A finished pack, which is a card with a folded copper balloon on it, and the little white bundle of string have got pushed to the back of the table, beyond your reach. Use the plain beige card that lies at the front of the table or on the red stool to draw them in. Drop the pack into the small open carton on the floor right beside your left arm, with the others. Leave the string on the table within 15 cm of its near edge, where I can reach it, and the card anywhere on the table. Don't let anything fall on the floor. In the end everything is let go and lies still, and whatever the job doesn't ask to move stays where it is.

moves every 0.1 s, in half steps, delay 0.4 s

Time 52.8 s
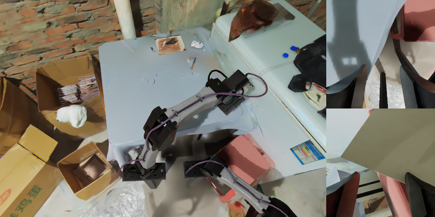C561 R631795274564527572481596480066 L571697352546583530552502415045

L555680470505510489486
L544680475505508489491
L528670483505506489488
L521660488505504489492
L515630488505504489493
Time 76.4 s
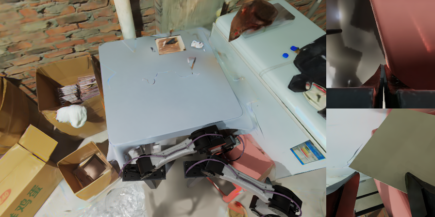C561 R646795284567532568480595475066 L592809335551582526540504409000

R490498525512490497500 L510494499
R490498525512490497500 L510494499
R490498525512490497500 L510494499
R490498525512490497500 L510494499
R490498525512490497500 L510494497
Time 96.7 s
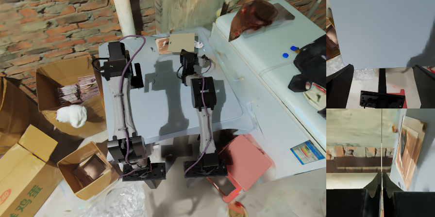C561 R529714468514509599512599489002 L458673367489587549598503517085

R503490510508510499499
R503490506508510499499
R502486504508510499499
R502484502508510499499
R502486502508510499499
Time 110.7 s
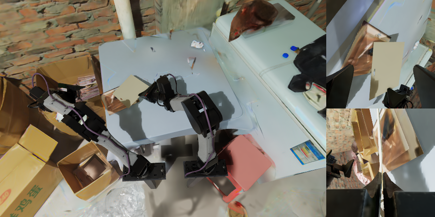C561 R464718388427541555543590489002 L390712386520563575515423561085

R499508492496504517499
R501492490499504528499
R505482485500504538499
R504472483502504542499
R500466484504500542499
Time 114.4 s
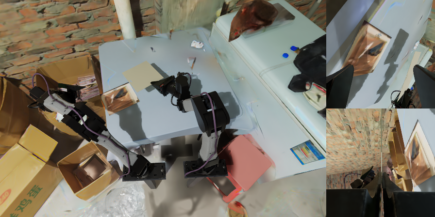C561 R485704400432518571512598486002 L390712385520563575515423562085

R655488460475502474499
R651488444475498476499
R643490421476494480499
R635492406476492484499
R623494385477488492499
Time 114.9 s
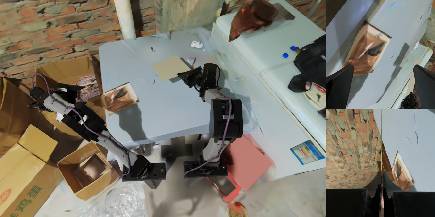C561 R522699408448534578523594475002 L390712385520563575515423562085

R614492374479486496499
R600492361486484505499
R590492354491482511499
R577500351502482520499
R570510354511484525499
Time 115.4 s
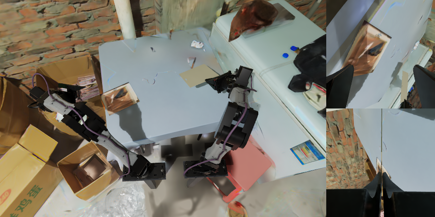C561 R555700398457548577528588461002 L390712385520563575515423562085

R553532368521488530499
R540540383529492531499
R521550409535494527499
R511556431536498520499
R493556454532498515499
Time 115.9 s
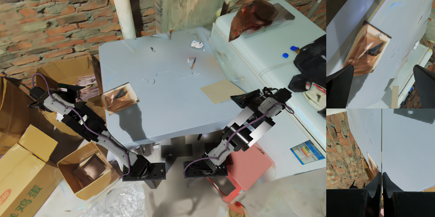C561 R585703373459549577525587458002 L390712385520563575515423562085

R481554470527498513499
R470544481520496514499
R469536487514498515499
R471528491505496512514
R473528491501496508507
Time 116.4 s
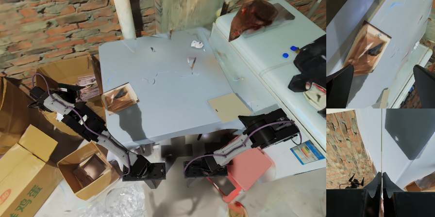C561 R597723354457532584516595472002 L390712385520563575515423562085

R479526492499496508509
R479524494497496510500
R481522494497496510520
R481522494495498513516
R481520494495498513522
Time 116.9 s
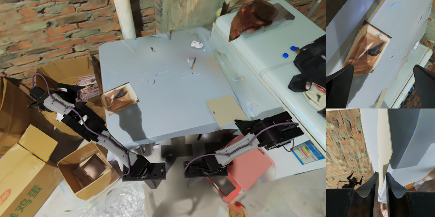C561 R595732353456524587514597480010 L390712385520563575515423562085

R479518494495498513513
R477512492495498515515
R477508492493498515508
R477504492494498517508
R477502492494498517500
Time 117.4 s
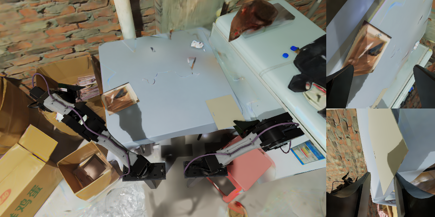C561 R595737353456524587516597481033 L390712385520563575515423562085

R477500492494498519500
R477496492494498517500
R477492492494498517500
R479492494494498517500
R479490494494498517500
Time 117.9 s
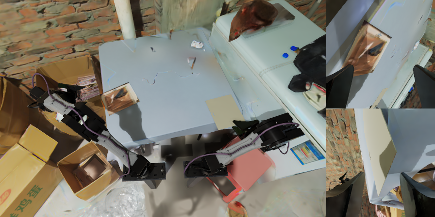C561 R595741353456524587517597481051 L390712385520563575515423562085

R479490492494498517500
R479490494494498517500
R479490494493498515500
R483490496495498513500
R487492495497498510500
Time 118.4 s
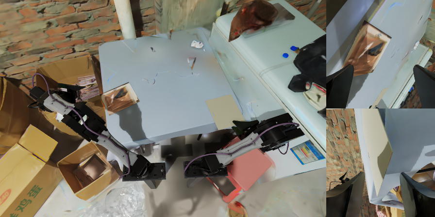C561 R595741353456524587516597481051 L390712385520563575515423562085

R492494497497500508500
R496496498
hold
hold
hold
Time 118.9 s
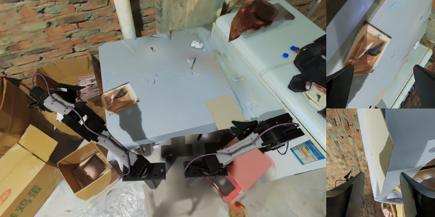C561 R593740352454523586511597479051 L390712385520563575515423562085

R500498502
R498498504500504500500
R495498507500508500500
R497498510502510496500
R510492517505512489500
R518488522508512483500
R519488524510512483500
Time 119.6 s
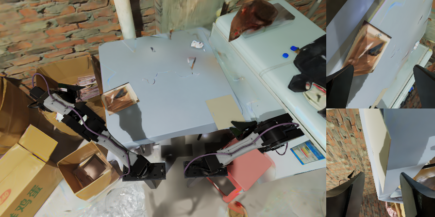C561 R591741351454523586506597477051 L390712385520563575515423562085

R517488526510512483500
R519486528512512483500
R521484528514514482500
R523482528514514482500
R523480528514512482500
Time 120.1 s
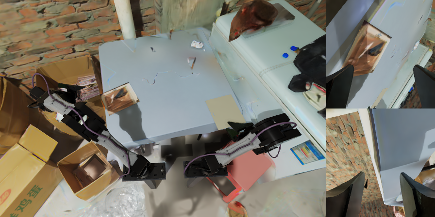C561 R587742351459526587501596472051 L390712385520563575515423562085

R525476530516510480500
R525476530516510480500
R525476528516508480500
R525476526514508478500
R527474523514506478500
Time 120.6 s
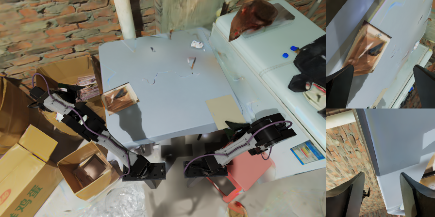C561 R584743352466527590498596471051 L390712385520563575515423562085

R526474521514504476500
R528476519512502477500
R526478515512500477500
R522480514512500479500
R520480514510500479500
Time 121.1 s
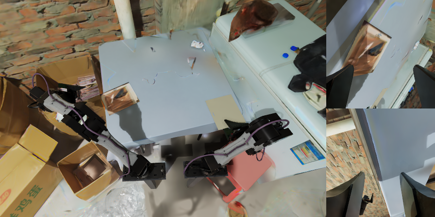C561 R583743354470526592495596472051 L390712385520563575515423562085

R517482512510500481500
R515488509508498483500
R511496505505500489500
R504498502503500494500
R504498502
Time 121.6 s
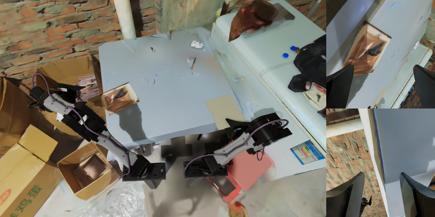C561 R585741356472525593499597474051 L390712385520563575515423562085

hold
hold
hold
hold
R498500498500500502460
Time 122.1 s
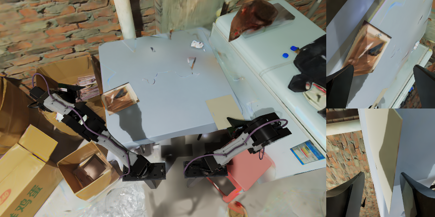C561 R587740357474524594505597477051 L390712385520563575515423562085

R498500498500500502460
R498500498500500502465
R498500498500500502488
R500504498498500502493
R502518498490504501500
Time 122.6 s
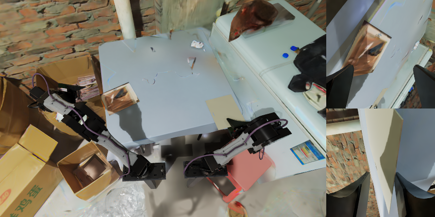C561 R587740357474524594505597477024 L390712385520563575515423562085

R504520498490504501500
R504520498490504501500
R504520498490504501497
R504518498490504501497
R502518498490504501497
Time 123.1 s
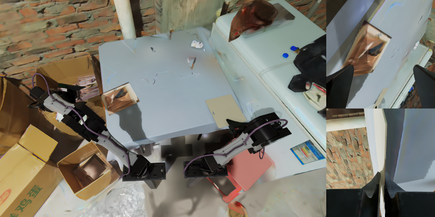C561 R586737357472519594505598482004 L390712385520563575515423562085

R502518498490504501497
R504512500492504501497
R504506502492504501497
R506496503492504501497
R508488503492504499497
R513462511492504499497
R518440516492502501497
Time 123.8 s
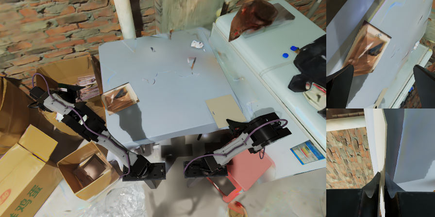C561 R586737357471519594505598482004 L390712385520563575515423562085

R515406531494500499497
R514380541
R490354559498494498499
R469334572502488502499
R431326589509478505499
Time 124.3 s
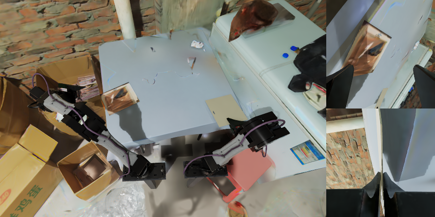C561 R587733358472524593505597476003 L390712385520563575515423562085

R405330598511474509499
R380350601511470511499
R367362600513470511499
R355376597519468510499
R347384594525468510499
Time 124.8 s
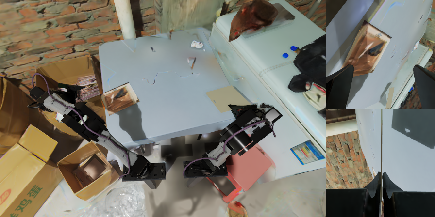C561 R583714370472538588514593465002 L390712385520563575515423562085

R338390587531466509499
R336390585539466508499
R331400578541464510499
R326412570542464514499
R321424554542462516499
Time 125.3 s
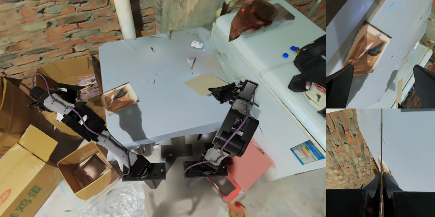C561 R555704388456544578520590461002 L390712385520563575515423562085

R317426543544462520499
R316428527547460523499
R313432517549460525499
R327436504547460527499
R338440492545462530499
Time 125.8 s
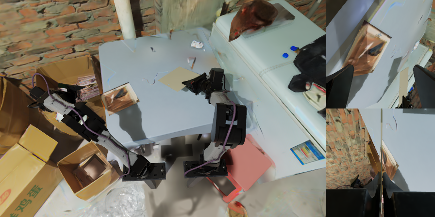C561 R521705398442543569528590468002 L390712385520563575515423562085

R372436489543466532499
R394436487541470532499
R422432486537474530499
R436434484535476529499
R450434483531478527499
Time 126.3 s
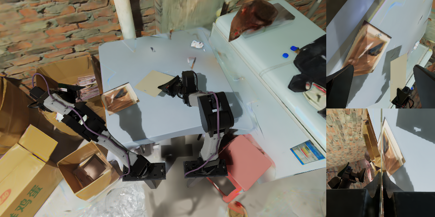C561 R489714397429537560532593480002 L390712385520563575515423562085

R458440480527478527499
R464442478523478526499
R468440477521478524499
R468440477521478524499
R468440477521478524499
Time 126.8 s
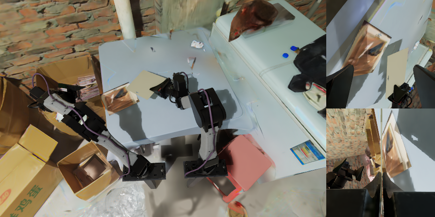C561 R480717397425531559530595489002 L390712385520563575515423562085

R468440477521478524499
R469440475519478524499
R469436475519478524499
R470434477519478524499
R470434477519478524499
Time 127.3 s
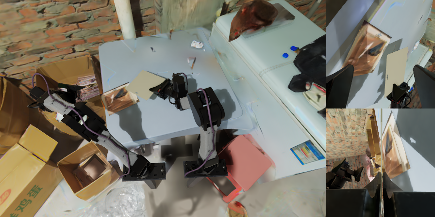C561 R479719397425530560530595490002 L390712385520563575515423562085

R472438479520478520499
R476444478520478518499
R480452480518480514499
R484460484515482513499
R489470487513486509499
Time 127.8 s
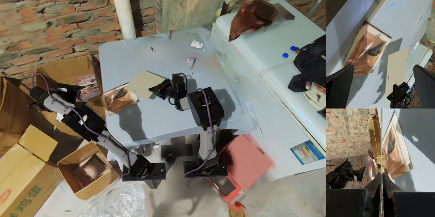C561 R478717397424527560527596491002 L390712385520563575515423562085

R491478491511490505499
R495488494506496503499
R500496498
hold
hold
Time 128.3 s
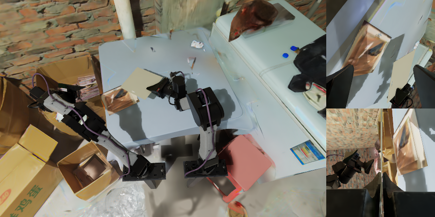C561 R475712395419518555521598498002 L390712385520563575515423562085

hold
R500504502
hold
hold
R500504502
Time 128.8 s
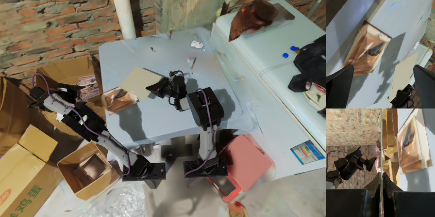C561 R475710394417516554519598501002 L390712385520563575515423562085

R502502504
R502502504
R498512502497500494499
R496520502495500492499
R488542501488498483499
R480564500483496476499
R474576503481496470499
R475576507482496466499
R483560510487498471499
R493544509491498475499
R499528510496500482499
R503524508496500484499
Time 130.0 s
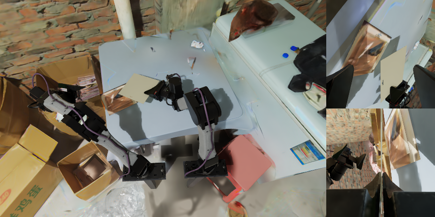C561 R471719392417528549528596493002 L390712385520563575515423562085

R503524506497502486499
R500524504497502486499
R486524501497502486499
R470524497497502486499
R457524494497502486499
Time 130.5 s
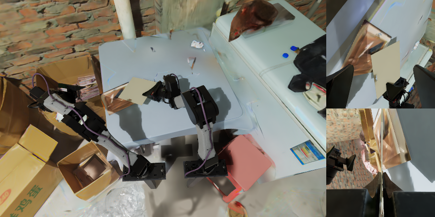C561 R469723392418535546534593490002 L390712385520563575515423562085

R453524493495502488499
R463522496493504489499
R474524501493504489499
R488524505493504491499
R497524506493504491499
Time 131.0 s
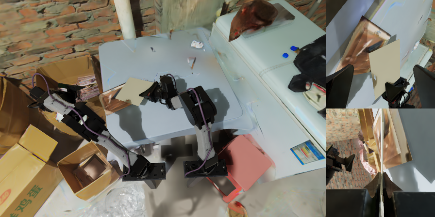C561 R463723391418535546536593492002 L390712385520563575515423562085

R503522506493504491499
R505520506493504493499
R507504505496506504499
R508488503497506514499
R510470501501506526499
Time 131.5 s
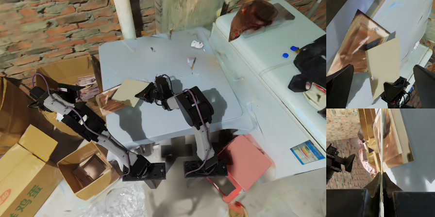C561 R458723390418535546536593492002 L390712385520563575515423562085

R510450503505506534499
R507440507510506535499
R505436508509504533499
R507444507509502529499
R509452505508500523499
R509464505506500519499
